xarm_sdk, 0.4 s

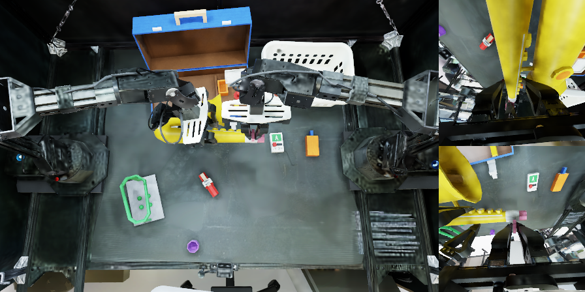R 37 -78 200, -25 -3 -97, -6 -100 5, 7. L 51 21 170, -21 -33 -92, 98 -5 -20, 39. Camera -136 -5 860, 22 2 -98, -1 -100 -2
right.set_servo_cartesian([37.0, -77.9, 200.4, 177.0, 14.3, -4.2])
right.set_gripper_position(95)
left.set_servo_cartesian([51.2, 20.7, 169.8, -167.5, 19.6, 91.1])
left.set_gripper_position(553)

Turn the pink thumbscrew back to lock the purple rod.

right.set_servo_cartesian([37.3, -78.5, 200.0, 171.3, 12.1, -27.4])
right.set_gripper_position(0)
left.set_servo_cartesian([51.3, 22.1, 168.5, -167.5, 19.4, 90.9])
left.set_gripper_position(394)
